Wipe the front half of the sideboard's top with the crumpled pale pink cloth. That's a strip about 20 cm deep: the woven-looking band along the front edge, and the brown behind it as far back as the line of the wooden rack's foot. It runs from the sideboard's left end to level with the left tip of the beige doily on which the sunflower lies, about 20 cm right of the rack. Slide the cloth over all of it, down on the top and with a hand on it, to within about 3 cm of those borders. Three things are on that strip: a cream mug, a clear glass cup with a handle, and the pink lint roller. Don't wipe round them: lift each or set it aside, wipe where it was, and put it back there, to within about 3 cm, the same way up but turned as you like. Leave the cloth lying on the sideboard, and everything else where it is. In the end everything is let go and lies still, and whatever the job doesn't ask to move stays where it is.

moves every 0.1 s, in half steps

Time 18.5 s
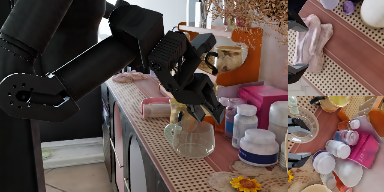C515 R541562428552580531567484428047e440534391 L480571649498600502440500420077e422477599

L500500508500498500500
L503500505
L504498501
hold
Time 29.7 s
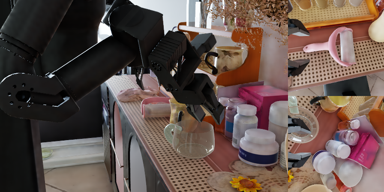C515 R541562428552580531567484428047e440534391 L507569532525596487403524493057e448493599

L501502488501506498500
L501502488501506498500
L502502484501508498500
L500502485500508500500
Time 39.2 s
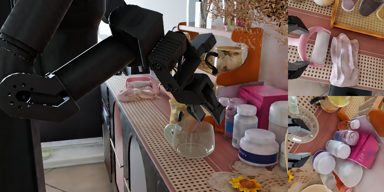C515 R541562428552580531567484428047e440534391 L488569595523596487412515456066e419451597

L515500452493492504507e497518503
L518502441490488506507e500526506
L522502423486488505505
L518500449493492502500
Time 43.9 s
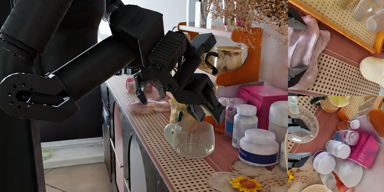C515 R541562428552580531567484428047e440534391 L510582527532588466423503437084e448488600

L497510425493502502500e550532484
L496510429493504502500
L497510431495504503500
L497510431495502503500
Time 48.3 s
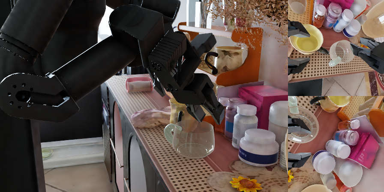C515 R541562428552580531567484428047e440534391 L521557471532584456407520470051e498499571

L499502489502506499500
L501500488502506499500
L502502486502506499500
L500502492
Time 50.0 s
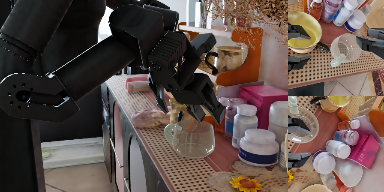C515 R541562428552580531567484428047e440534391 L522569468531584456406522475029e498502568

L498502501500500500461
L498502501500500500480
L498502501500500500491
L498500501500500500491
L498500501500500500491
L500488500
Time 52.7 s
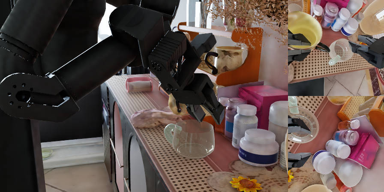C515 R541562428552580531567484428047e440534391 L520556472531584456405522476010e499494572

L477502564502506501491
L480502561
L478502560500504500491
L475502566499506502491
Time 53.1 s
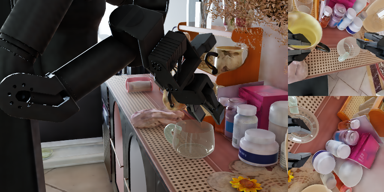C515 R541562428552580531567484428047e440534391 L516555484529584454405522480010e489490584

L474504574501504502491
L474502574502504501491
L472502573502504501491
L472502573502504501491
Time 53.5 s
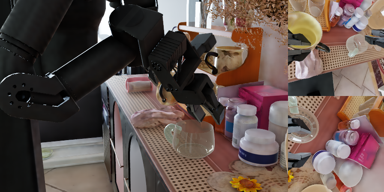C515 R541562428552580531567484428047e440534391 L511555497527584453404522484010e472483595

L472504573501504502491e402458543
L472504573501504502491e393460536
L474502574
L472502573499502502491
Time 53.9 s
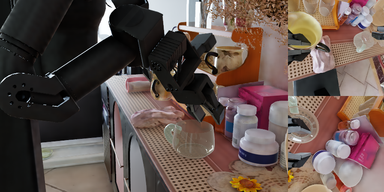C515 R541562428552580531567484428047e440534391 L507555511525584452403522489010e451477602

L471504573499504502491
L472506573
L473510571501500502491
L471514571499502502491
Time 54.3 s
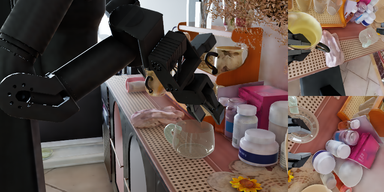C515 R541562428552580531567484428047e440534391 L502555525523584451403523494010e430473602

L476516562499500504491
L482530547501498504491
L486540529
L486542521499500502491
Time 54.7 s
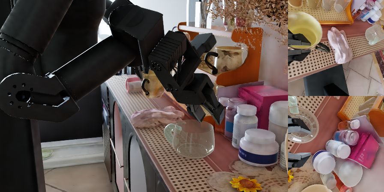C515 R541562428552580531567484428047e440534391 L499561534523584451403523494009e423472600

L489528512
L493524504
L496524499
L494524498
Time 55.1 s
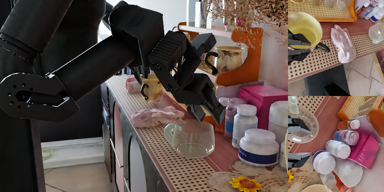C515 R541562428552580531567484428047e440534391 L499565535523584451403522494009e424473600

L495520497
L495518497
L494514498
L494514498
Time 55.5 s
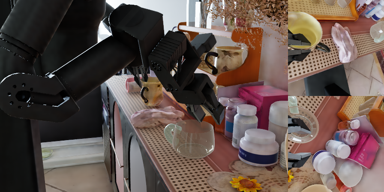C515 R541562428552580531567484428047e440534391 L498568535522584451403522494009e426473601

L496514499
L495508497499502502538
L495502497499500502538
L496502499499500502530
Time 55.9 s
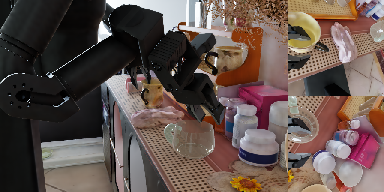C515 R541562428552580531567484428047e440534391 L498569534522584451403522495040e427474601

L496502501499500502511
L495504503
L497504503
L498504501
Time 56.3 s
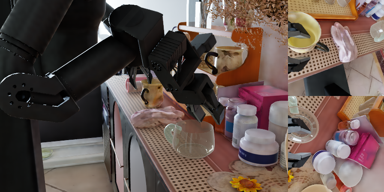C515 R541562428552580531567484428047e440534391 L498569534522584451403522495046e427474601

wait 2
R500512500 L498488499
R501524498 L498474499
R497546495 L505450497501496498500
R497560495 L510436494500494500500
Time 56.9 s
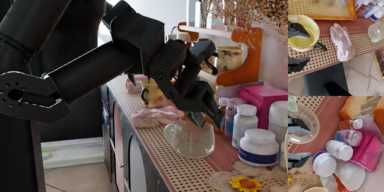C515 R541568429553579532568484428047e437534394 L497563534520585451402520493046e424472600

R493554494e482488491 L517440474499488502507
R496540493e494488476 L527452461499480504507
R498520491498500501460 L528470439497478505512
R499508496499500502460 L534484432497474505508
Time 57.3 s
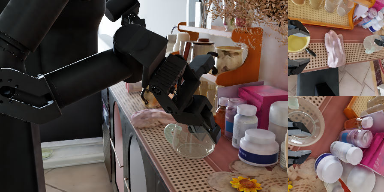C515 R541575428552580531567485428035e435532392 L501556527524585453404515478054e428473601

R501502498500500500465 L521492450499486504505
R501502498500500500485e507494475 L525492453499488504509
R498502499500500500492e508492471 L530496442496476507508
R497502497498498499492 L526494455499486504506
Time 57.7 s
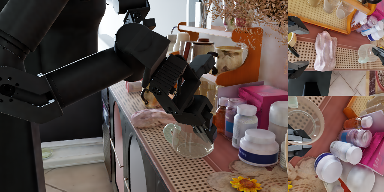C515 R541575428552579531567484428009e436532389 L505556515526585455408507461065e451475602

R499502498498500499492 L526496455499484504509
L531498444498474508508
L522500454498486506505
R498482499e517496474 L520514454497490503506
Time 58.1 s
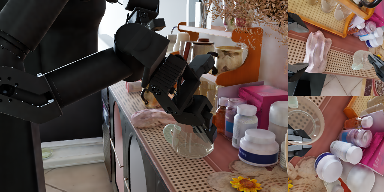C515 R541575428552580531567485427009e436531389 L510556506528586458414503448074e467476599

R498466499e525496467 L519528451497484503505
R505462503 L511524459499490504500e559514474
R506466508 L503528472e540510480
R503468505 L507530481500498500500
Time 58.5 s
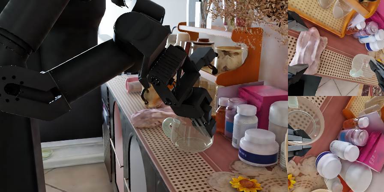C515 R540570427551580530567485427009e439531385 L512561499529586459418501443077e477480594

R505468503 L505528483
R505474503 L502524486
R505478505 L503520488
R503482505 L502514492
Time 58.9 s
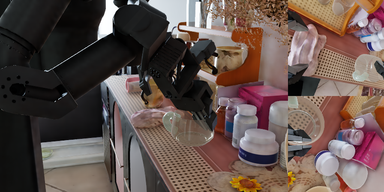C515 R540566427552580530567485427009e441531384 L513566496529586459418500442077e480483592

R503488503e502504507 L502512494
R503492503e499506512 L502512494
R500496506 L502514492
R501496504 L502514492
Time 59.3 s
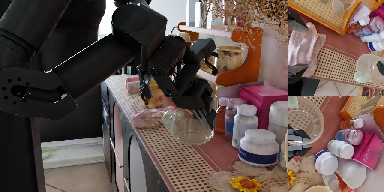C515 R540565427552580530567484427009e441532385 L513568495529586459418500442077e482485591

R503496503 L501510496
R502496501 L501504498
R502496501
hold
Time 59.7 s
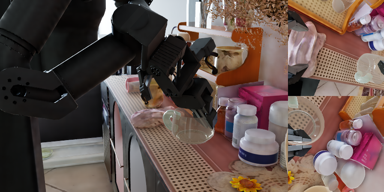C515 R541565428552580531567484428009e441532385 L513569495529587459418500442077e482485590

hold
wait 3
R500500492 L498508499
R498500483499502502492 L498516499
R498502462499506502492 L496532501
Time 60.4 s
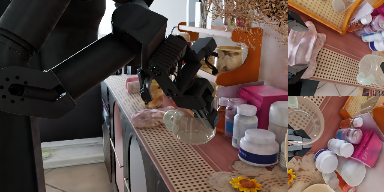C515 R541564425552580530567484427009e440531385 L514571495530586459418501442077e482487590

R497500448500508500492 L494544500
R496502437500510500492 L489550501
R494504434499510502492 L487548501499498504500
R495504431499510502492 L489538501
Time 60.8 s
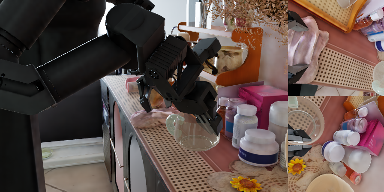C515 R541564414554579528562484424009e434529385 L513580495530586459419501441077e482491589

R495504431499510502492 L492528500
R494504428499512502492 L504516478498500499500
R495504431499510502492 L513512460496500499500
R495504431499510502492e485484488 L518510449494500498500
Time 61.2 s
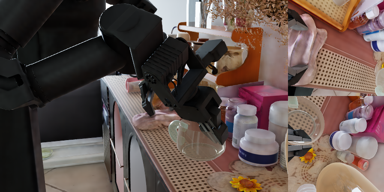C515 R540564401556579525557485420009e430527386 L517581489533584456419501441081e485494585

R495504431499510502492e488484484 L516510448494500498500
R495502439498508501492 L511510441494500498500
R496504453499508502492 L511506433495498497500
R496504462500506500492 L510506430495500497500
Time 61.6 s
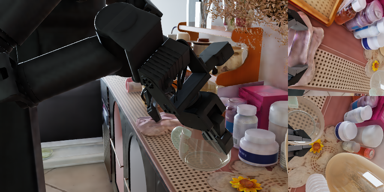C515 R540564390557579521553484417009e429525384 L521581476536580453420501440081e491499577

R496504474e493488486 L502508453496500499500
R496504482e497486481 L504508453496500499500
R496502482499502502492 L509508442495500497500
R496504482 L510508430495500497500
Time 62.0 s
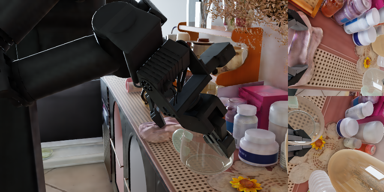C515 R540563387558579520552484416009e428524382 L524581464539577449420501439081e495504569

R497504489 L504508453
R497504495 L504508453
R497504497e500490485 L511508443
R497504497e499488481 L511508435
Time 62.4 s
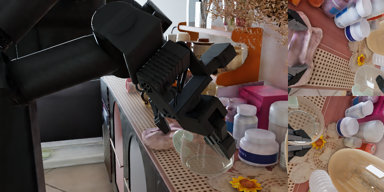C515 R540564386558579520552484416009e428523381 L526581452539576449421500439081e500508559

R495502495 L510508437
L510508437
L509508440
L503508464
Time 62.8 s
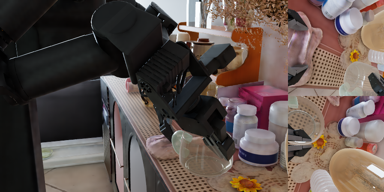C515 R540564386557580520552484416009e427522380 L529581440539576448420500439081e503510548

L503508472
Re502490484 L505510472
Re502490484 L503510472
L501510480
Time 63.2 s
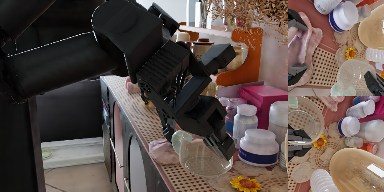C515 R540564385557580520552484416009e427521379 L531581433539576448421500439081e505511541

L500510485
L499510489e490516489
L498510491e488518491
L498510491
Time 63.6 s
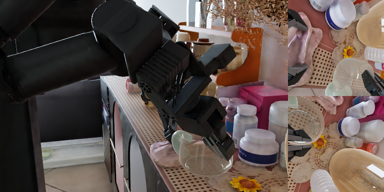C515 R540564386557580520552484416009e427521378 L531581430540576448421500439081e504513538

L498510491
Re502492486 L498510493
Re502492486 L496510499
L497510503
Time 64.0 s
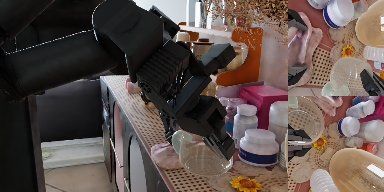C515 R540564385557580520552484416009e427520377 L532581428540576448421500439081e504513536

L497508505
L497508505e493508504
L497508505e493508504
L495510505
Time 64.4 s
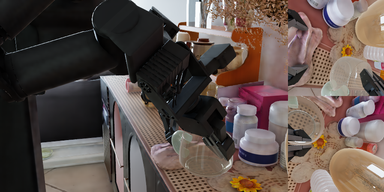C515 R540564385557580520551484416009e427520377 L532581428539576448420500439081e503514536

L496510507
L496508507
L496508507
L496510507
L496510507
L496508507
L499510537
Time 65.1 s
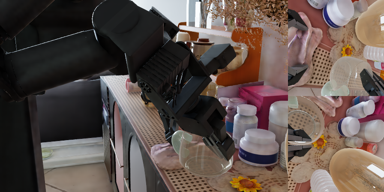C515 R540564385557580520551484416009e427520377 L531581428539576448420500440081e503514537

L501510566503500503500
R502500507 L497512584509498504500
R502500515 L486512585511500505500
R503500521 L480510584511500505500
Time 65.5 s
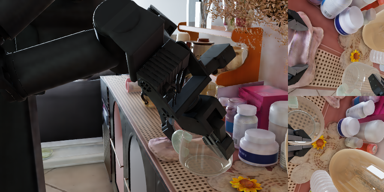C515 R540564387557580520551484416009e428520377 L529581441537579451420499439080e502512548

R502500515 L488510561509500504500
R501500527500494500492e507496489 L485510558507500504500
R502500540500492500492e510498486 L473510570509500506500
R501500550500492500492 L469510581511500507500
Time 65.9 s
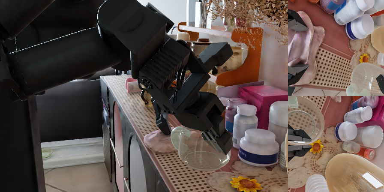C515 R540564393556580521554484417009e429520375 L525581453534582454421499439080e500510557

R501500537 L480510559509500504500
R503498550502492501492 L485510558509500504500
R504500565500490500492 L482508570511502505500
R505498559501490498492 L488508563509500504500
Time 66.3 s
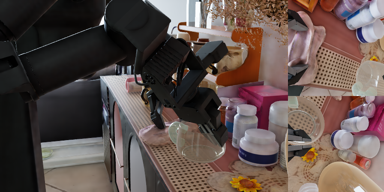C515 R540564403555580524558484420009e433521374 L522581463532585458420500439080e497507564

R505498561502490501492 L488510563509500504500
R505500567500490500492 L484510570511500507500
R505496561501490498492 L486508562509500506500
R503498561502490499492 L493508535505500503500
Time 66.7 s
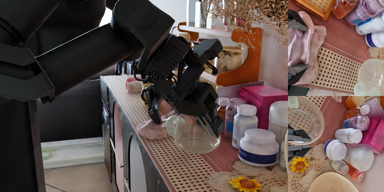C515 R541564414554580527562484424009e438524374 L520582473529587461421499439080e495504571

R505500567500490500492 L495508517
R503500559502492501492 L495508511
R504510547502492499492 L497508510
R503524534 L497506510
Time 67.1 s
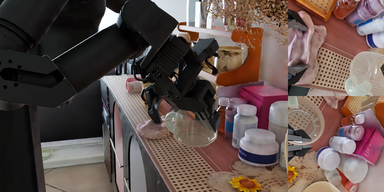C515 R541566424552580530566484427009e444527374 L520582473529587461421499439080e494504571

R500530531500496500492 L497506510
R501516519 L496506509
R500516508 L496506509
R503520503 L497506510
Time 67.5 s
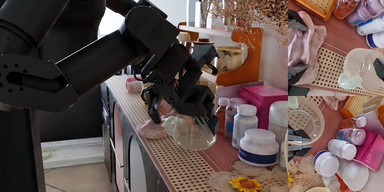C515 R542569427552579531567484428009e444528375 L520582473529587461421499439080e494504571

R499524502 L497506510
R497520503 L496508509
R497518503 L496508509
R497514503 L497506510
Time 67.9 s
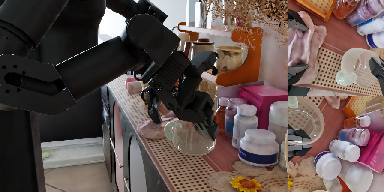C515 R542573427552580531567484428009e443528376 L520582473529587461421499439080e494504571

R499514502 L497506510
R499514502 L497506510
R498508501500500500539e493504513 L497506510
R498502501500500500539e495504511 L497506510
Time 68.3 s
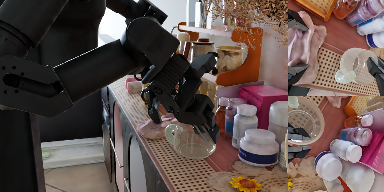C515 R542574427553579530567483428025e442528377 L520582473529587461421499439080e494504571

R497502503501500502531 L497506510
R497502503501500502512 L497506510
L496506509
L496506509
